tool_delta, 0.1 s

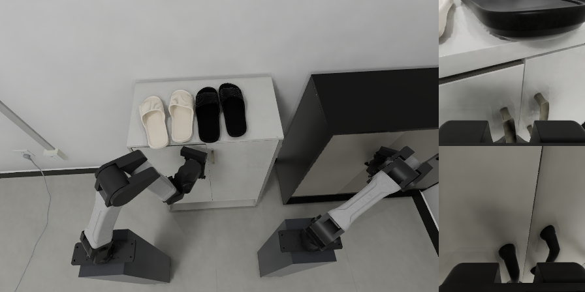R 684 1068 514, 30 45 84, 94 1 -35, 7. L -83 949 464, 30 39 87, 95 0 -32, 10. Camera 827, -1 87 50, 100 1 0

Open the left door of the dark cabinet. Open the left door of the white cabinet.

R480507458487493508493 L479505451485490508490
